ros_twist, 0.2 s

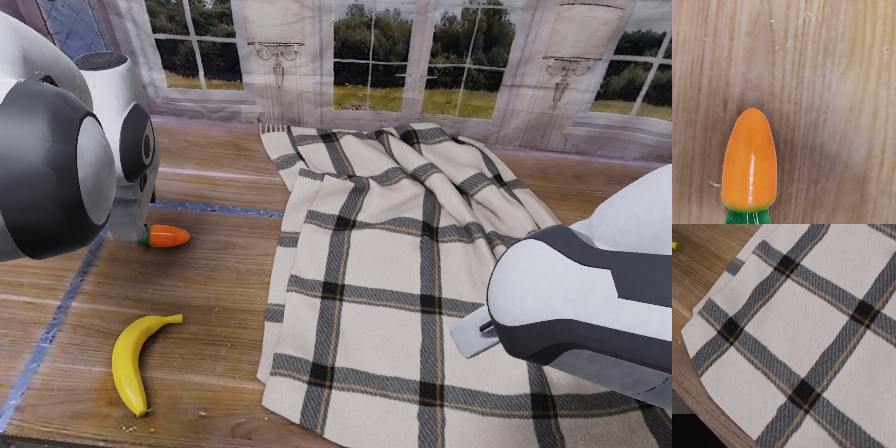R 389 -133 252, 17 32 -93, 60 -78 -16, 64. L 640 386 108, 0 0 -100, -99 -13 0, 64. Camera 20 38 794, 68 4 -73, 9 -100 3

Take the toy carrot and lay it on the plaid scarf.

right_twist: {linear: {x: 0.000, y: 0.000, z: 0.000}, angular: {x: 0.00, y: 0.00, z: 0.00}}
right_gripper: {position: 0.066}
left_twist: {linear: {x: 0.059, y: 0.084, z: -0.030}, angular: {x: 0.00, y: -0.01, z: -0.14}}
left_gripper: {position: 0.066}
